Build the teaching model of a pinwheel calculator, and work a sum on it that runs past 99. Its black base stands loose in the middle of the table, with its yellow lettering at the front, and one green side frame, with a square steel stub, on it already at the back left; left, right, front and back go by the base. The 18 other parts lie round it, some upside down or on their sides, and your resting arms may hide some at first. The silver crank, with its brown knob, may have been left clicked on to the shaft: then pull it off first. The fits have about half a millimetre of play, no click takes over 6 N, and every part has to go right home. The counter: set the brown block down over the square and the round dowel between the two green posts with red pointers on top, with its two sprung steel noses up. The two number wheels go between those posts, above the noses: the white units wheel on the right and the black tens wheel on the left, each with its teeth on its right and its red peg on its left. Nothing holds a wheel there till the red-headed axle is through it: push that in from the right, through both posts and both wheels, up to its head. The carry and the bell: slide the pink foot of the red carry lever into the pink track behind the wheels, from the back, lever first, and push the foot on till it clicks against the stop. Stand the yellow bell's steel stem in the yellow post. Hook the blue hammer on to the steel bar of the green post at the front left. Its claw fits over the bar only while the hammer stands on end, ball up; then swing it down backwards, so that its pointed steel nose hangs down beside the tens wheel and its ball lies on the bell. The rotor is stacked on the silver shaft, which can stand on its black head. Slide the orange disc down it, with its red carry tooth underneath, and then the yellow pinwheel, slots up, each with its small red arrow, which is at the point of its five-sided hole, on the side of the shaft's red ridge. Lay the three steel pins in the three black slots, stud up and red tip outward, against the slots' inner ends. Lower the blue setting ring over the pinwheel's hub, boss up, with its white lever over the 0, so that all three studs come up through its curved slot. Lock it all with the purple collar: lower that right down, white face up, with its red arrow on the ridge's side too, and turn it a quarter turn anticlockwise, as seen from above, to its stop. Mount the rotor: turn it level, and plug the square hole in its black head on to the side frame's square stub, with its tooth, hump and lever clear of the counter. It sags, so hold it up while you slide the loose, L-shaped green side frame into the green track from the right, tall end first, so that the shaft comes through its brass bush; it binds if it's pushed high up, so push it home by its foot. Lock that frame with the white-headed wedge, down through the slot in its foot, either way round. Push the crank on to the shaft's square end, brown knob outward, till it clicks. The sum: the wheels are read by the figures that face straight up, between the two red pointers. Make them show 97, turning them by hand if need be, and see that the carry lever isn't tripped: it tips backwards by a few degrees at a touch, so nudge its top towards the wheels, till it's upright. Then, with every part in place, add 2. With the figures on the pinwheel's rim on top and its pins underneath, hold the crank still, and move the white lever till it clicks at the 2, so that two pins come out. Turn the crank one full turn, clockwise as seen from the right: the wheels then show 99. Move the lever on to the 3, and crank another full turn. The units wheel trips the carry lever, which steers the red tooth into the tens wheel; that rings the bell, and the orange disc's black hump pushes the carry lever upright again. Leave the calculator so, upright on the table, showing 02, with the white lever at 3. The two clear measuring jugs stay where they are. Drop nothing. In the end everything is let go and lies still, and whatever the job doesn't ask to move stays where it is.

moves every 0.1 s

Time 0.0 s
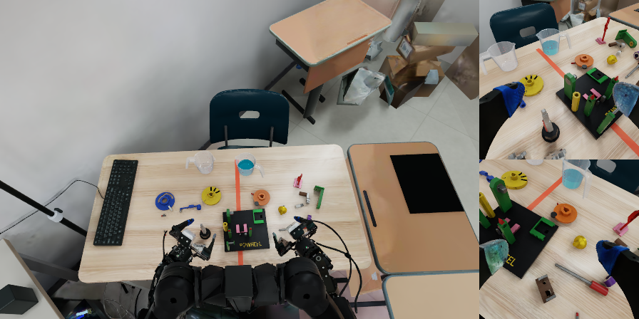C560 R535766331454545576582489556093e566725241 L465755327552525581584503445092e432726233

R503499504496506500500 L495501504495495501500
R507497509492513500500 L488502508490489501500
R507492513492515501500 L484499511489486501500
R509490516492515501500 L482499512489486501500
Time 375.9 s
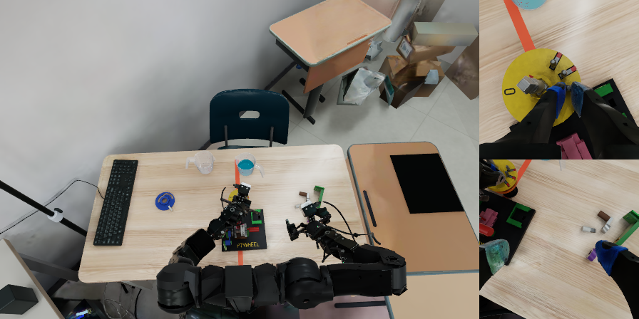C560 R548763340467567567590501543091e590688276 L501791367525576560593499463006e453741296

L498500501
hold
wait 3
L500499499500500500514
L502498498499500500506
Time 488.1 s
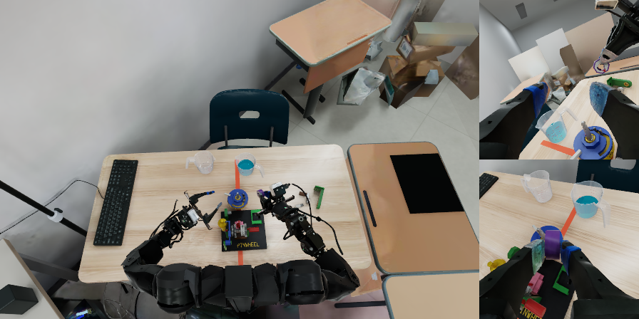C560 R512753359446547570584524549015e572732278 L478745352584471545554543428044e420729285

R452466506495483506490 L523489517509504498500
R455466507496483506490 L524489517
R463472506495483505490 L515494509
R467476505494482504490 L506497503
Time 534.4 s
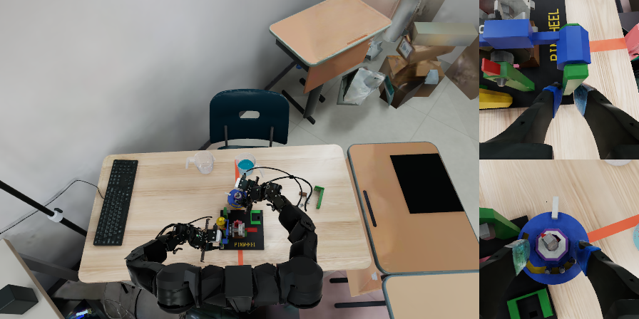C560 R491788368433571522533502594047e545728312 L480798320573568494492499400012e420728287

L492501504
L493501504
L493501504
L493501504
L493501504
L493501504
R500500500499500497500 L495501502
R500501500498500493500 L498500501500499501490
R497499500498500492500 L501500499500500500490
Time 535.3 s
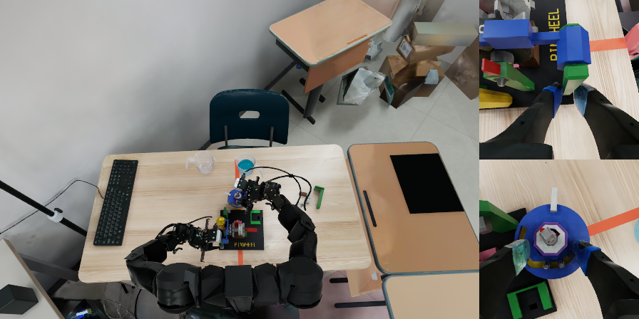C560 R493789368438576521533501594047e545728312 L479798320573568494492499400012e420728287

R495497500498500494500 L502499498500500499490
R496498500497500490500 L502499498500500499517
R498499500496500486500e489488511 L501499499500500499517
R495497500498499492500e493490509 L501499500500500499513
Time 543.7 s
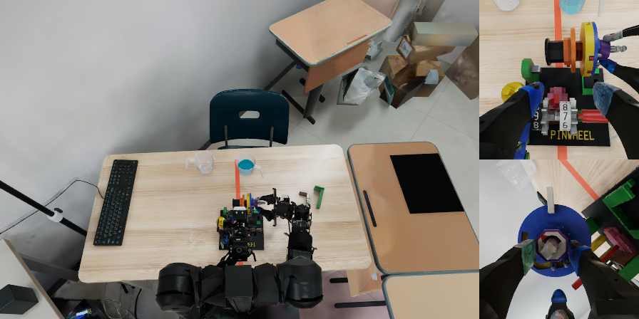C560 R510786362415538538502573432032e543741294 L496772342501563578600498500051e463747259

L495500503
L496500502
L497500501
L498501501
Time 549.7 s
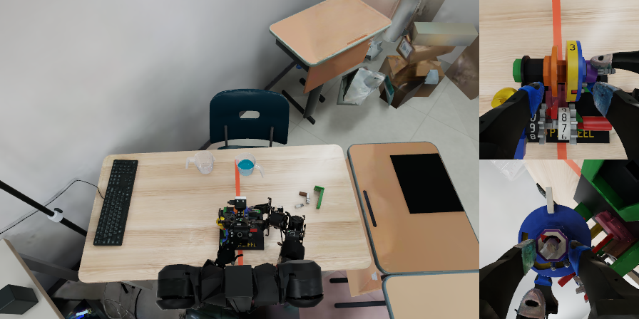C560 R504789354413532538495571430032e536744288 L496777347502576565600498499051e465748271

R498500500
R498500500
R498500500
R498500500
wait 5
L500504505
L500507508
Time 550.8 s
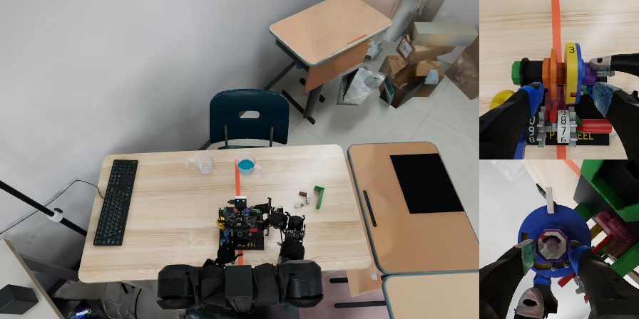C560 R504789354413532538495571430032e536744288 L497777348502576565600498499051e465748271

L499506506
L498505505
L499506505
L500507505
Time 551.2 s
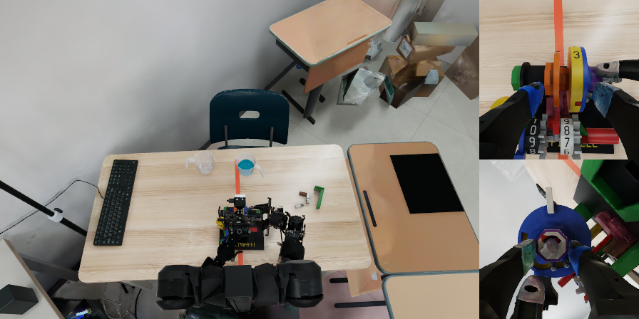C560 R504789354413532538495571430032e536744288 L496780350501576565600499500051e465748273

L501506504
L501505504
L500505504
L500504503
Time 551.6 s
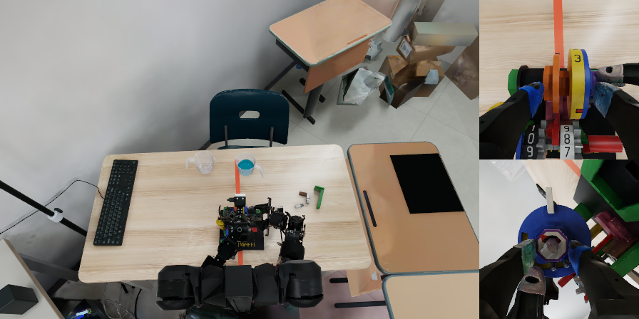C560 R504789354413532538495571430032e536744288 L496781352501576565600499500051e465748274

L500502501
hold
hold
hold
R500499500 L502500500500500499470
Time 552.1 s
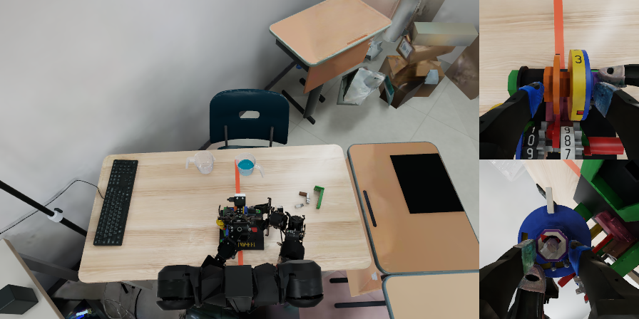C560 R504789354413532538495571430032e536744288 L496782352501576565600499500046e465748274

L501500500500500500470
L501501500499500500482
L500501499499499500488
L500500500500499500488
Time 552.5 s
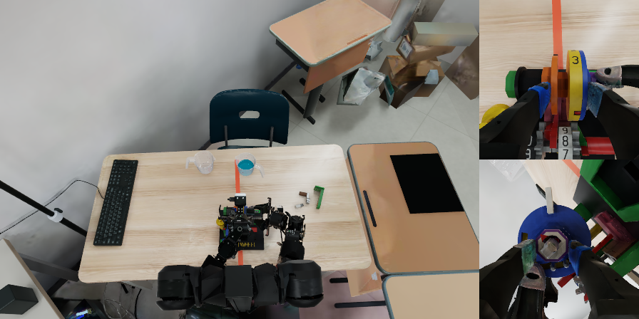C560 R504789354414532538495571429032e536744288 L496782352501576565600498500035e466748274

L500500500500500500488
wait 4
R501500499500500501514
R502500500500500501511
R502500500500500500507
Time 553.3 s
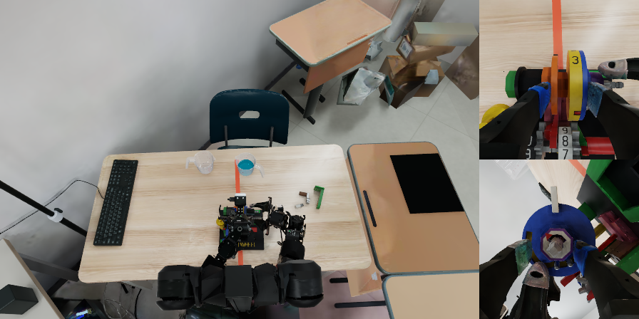C560 R504788354413530539494572431042e536744288 L496782352501576565600498500035e466748274

R501503498
R501504497
R501504497
R501504497
R501503497
R501503498
R501502500
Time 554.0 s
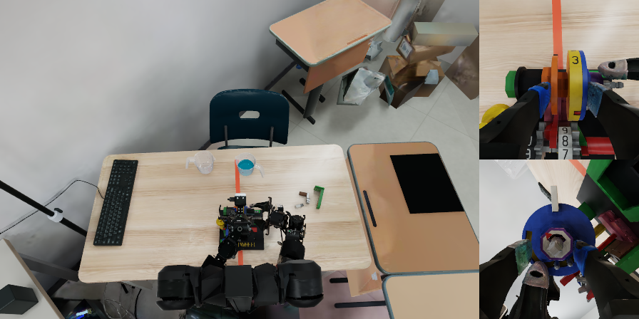C560 R504788354413531539494572431042e537745288 L496782352501576565600498500035e466748274

R501502500
R501502499
R501502499
hold
R511499493
R521497486
R529498484
R534500487
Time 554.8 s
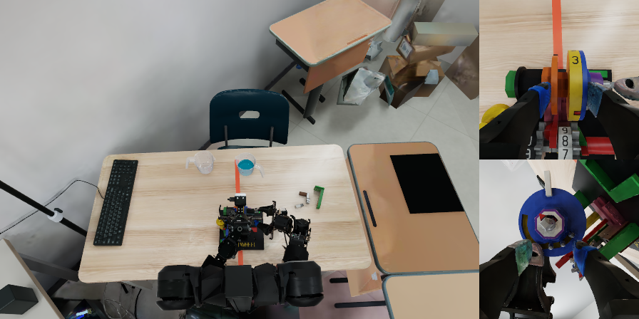C560 R509786348411529537494572430042e539745284 L496782352501576565600498500035e466748274

R533500495501500495500
R531502500502499493500
R523503502505496488485
R516504502507493484485
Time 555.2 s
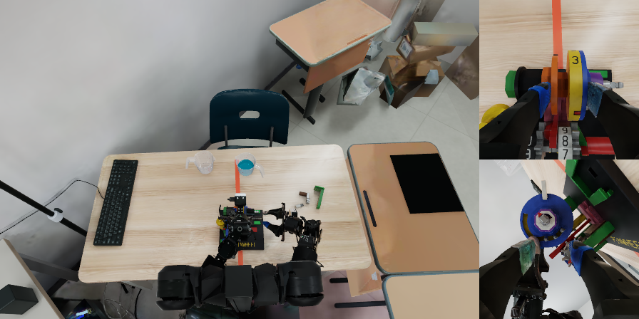C560 R518787346413536534504574432032e544745283 L496782352501576565600498500035e466748274

R515502504510491481492
R518502504512490479500
R522502505513487477500
R524502505512484475500
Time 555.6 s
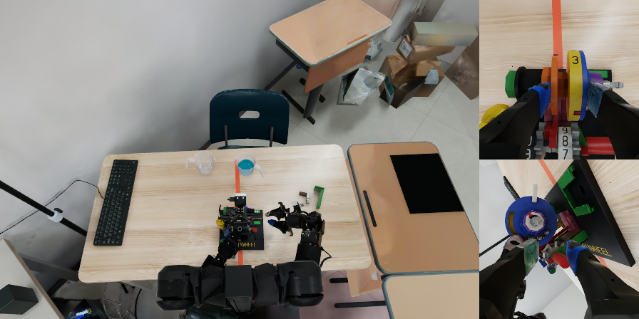C560 R521788346419552526532577445028e547744283 L496782352501576565600498500035e466748274

R525501506511482474500
R524500506511480473500
R523500505510479473500e526488508
R523500506510479473500e527487508
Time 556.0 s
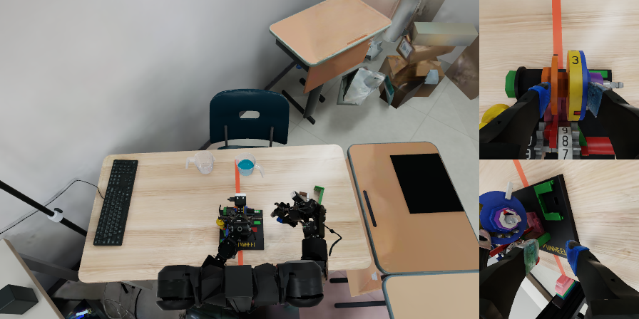C560 R530789346439579511574561473028e555741286 L496782352501576565600498500035e466748274

R525501506510480472500
R523500506511480473500
R522498507513481474500
R522498508514481474500
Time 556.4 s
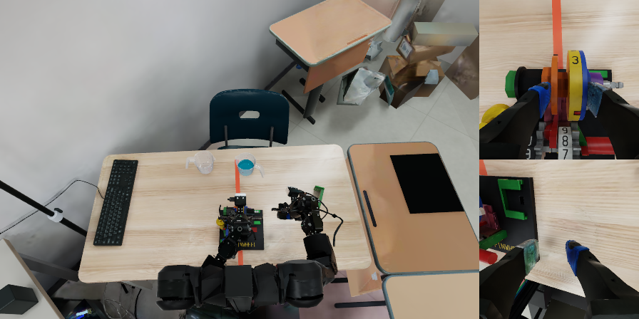C560 R538790347470595510595530504028e561737288 L496782352501576565600498500035e466748274

R521498508514480474500e519488499
R520498507514479475500e520488499
R522498507514480474500
R519497507514480475500
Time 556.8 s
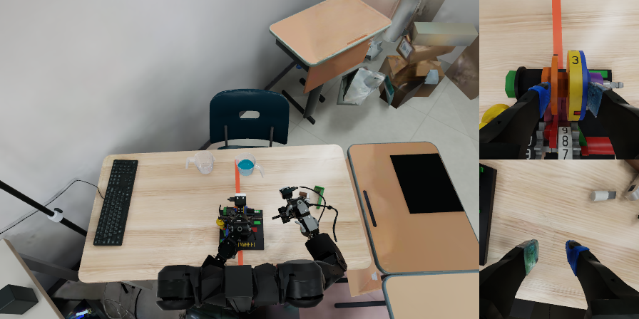C560 R546790350501597523594491534028e567734287 L496782352501576565600498500035e466748274

R517498506513479476500
R518499504512478476500
R519499504511477476500
R518499505510476477500
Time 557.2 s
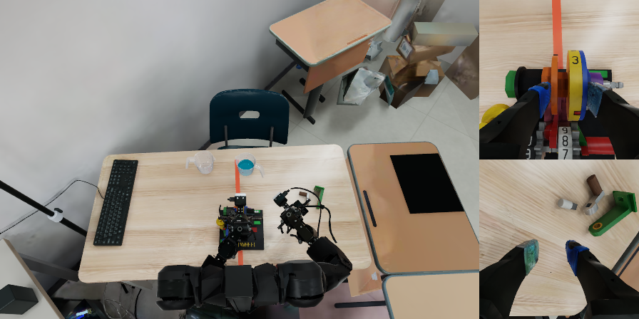C560 R553790352524587542570454555028e570732285 L496782352501576565600498500035e466748274

R518500505509475479500
R517500504508474480500
R518500503506473480500
R516501503505472480500
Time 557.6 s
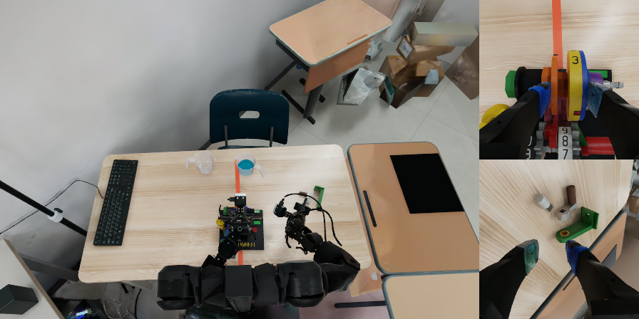C560 R559789354528573562529432568028e575728283 L496782352501576565600498500035e466748274

R518502504502472480500
R519504503499473480500
R521502504498473480500
R520501506498472480500
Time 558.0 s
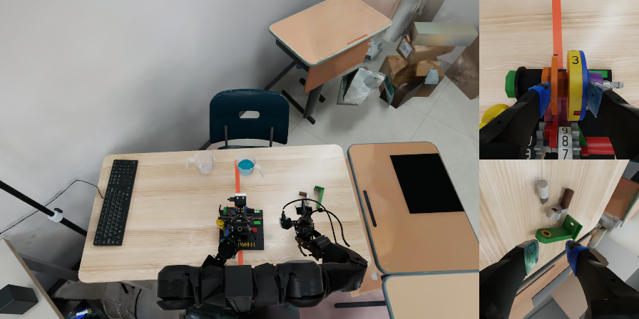C560 R565792354520567571481432570028e579722283 L496782352501576565600498500035e466748274

R522502506496473479500
R522504506493475478500
R522503507492477478500
R522503507492478479500
